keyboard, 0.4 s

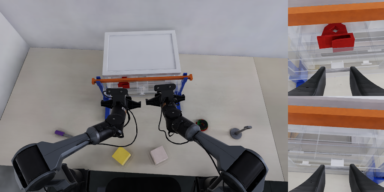R 82 755 361, -9 62 78, 99 -1 12, 29. L -92 751 341, 2 62 78, 100 1 -3, 29. Camera 937, 0 91 41, 100 0 0

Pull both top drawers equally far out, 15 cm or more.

R> d1 s35 k1 x29 L> d2 s40 k2 x29
